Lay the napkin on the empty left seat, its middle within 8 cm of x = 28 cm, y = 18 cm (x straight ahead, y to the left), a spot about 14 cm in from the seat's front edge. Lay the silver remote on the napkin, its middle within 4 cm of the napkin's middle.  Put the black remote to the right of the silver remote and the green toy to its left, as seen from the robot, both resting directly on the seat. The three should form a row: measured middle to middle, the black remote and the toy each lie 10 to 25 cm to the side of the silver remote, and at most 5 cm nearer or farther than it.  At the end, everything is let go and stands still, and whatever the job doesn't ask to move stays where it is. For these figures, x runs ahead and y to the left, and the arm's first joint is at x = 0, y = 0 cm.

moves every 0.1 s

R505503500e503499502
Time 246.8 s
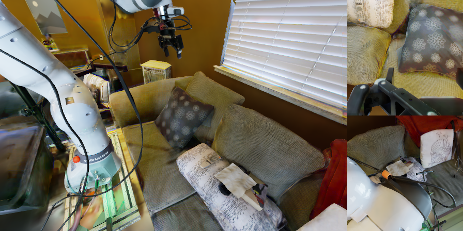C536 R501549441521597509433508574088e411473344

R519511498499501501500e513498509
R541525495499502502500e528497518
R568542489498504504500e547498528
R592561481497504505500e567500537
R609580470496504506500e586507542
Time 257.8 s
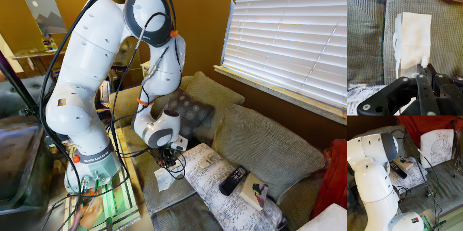C536 R489673365491599494449501586009e481503369

R479523526500504502491
R480522529500504501491
R477523535500503501491
R481518528
R481517531
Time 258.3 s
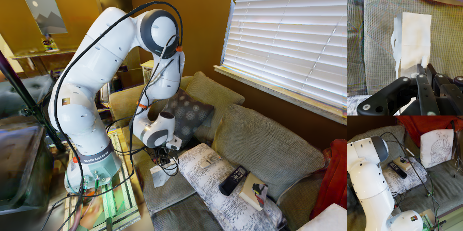C536 R482681374489599495451499587009e484511377

R482516534
R481516539499503500491
R484512532
R483512533
R483513534
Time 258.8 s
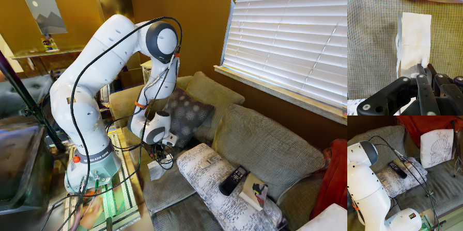C536 R475687387488599495451499587009e481518388

R481514538
R484511531
R482512532
R482513533
R480515538
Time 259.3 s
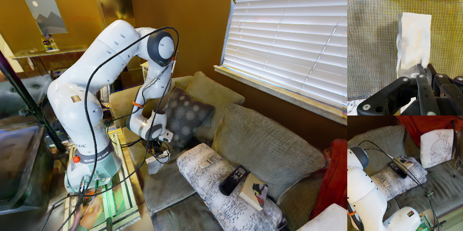C536 R470693400489599496451498587009e477523397

R483512530
R482513531498502500491
R481515531497502500491
R479517535497502500491
R482514528497502500491
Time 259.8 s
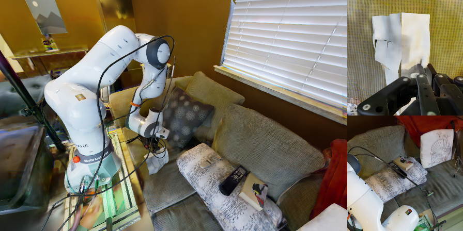C536 R464699413489599496451498587009e471529405

R481517529497502500491
R481519529497502500491
R480522533497502501491
R483518527498502501491
R482520528498502500491
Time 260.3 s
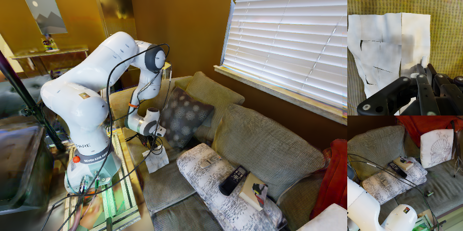C536 R459705423489599496451498587009e466535412

R482523528497502500491
R480525530497502500491
R482521526497502500491
R483519524498502501491
R486517520498503501491
